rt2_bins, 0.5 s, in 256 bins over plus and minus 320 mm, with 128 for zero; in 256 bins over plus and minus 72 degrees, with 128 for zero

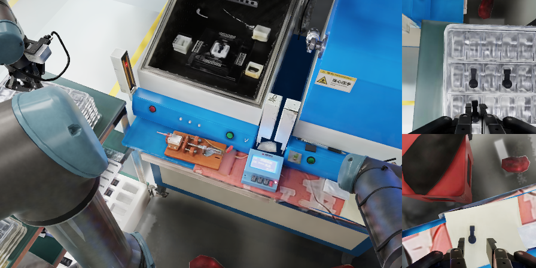R 517 -368 49, 0 0 -100, 30 95 0, 34. L 430 571 208, 0 0 -100, -100 -4 0, 13. Camera 15 -50 937, 51 20 -84, 36 -93 0

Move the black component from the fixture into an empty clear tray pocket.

0 127 128 125 128 128 128 157 128 128 128 128 128 128 157
